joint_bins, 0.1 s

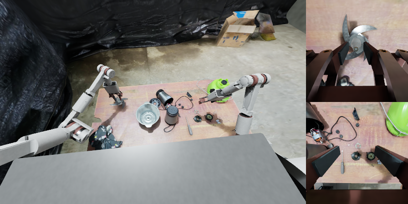R joints 114 -71 -82 -117 22 126 1, 448 -402 181, 26 1 -96, 2 -100 0, 78. L joints -119 -90 126 -84 -18 107 -38, 604 239 80, -1 0 -100, 0 -100 0, 36. Torso joints 558. Base. Head -6 59. Camera 116 -7 804, 51 -5 -86, -10 -100 0

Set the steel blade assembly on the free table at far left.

128 128 128 128 128 128 128 255 128 128 128 128 128 128 128 131 128 128 128 128 128 128
